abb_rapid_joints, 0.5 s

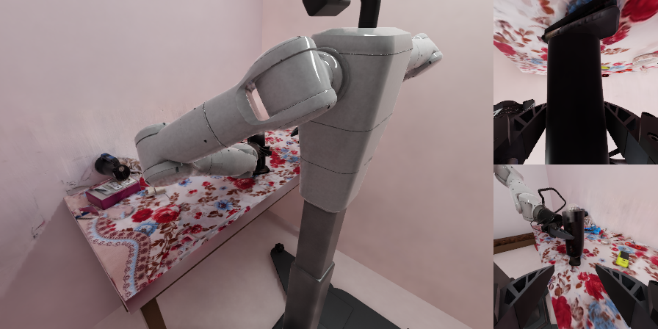R joints -14 13 -37 -102 56 -36 40, 269 -293 140, 46 80 -37, 87 -50 0, 69. L joints 34 -56 18 -103 123 12 -19, 366 -137 126, 46 -85 -27, 87 49 -3, 73. Camera -222 554 579, 59 -63 -51, -73 -68 -1
T_ROB_R: MoveAbsJ [-13.8,13.1,-37.5,-101.9,56.1,-35.7,40.3], vmax, fine, tool0;
T_ROB_R: g_MoveTo 69.4;
T_ROB_L: MoveAbsJ [33.8,-55.6,18.0,-103.0,122.8,12.1,-19.3], vmax, fine, tool0;
T_ROB_L: g_MoveTo 73.0;

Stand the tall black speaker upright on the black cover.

T_ROB_R: g_MoveTo 70.5;
T_ROB_L: MoveAbsJ [34.3,-56.2,17.9,-101.9,123.2,13.0,-19.0], vmax, fine, tool0;
T_ROB_L: g_MoveTo 31.9;
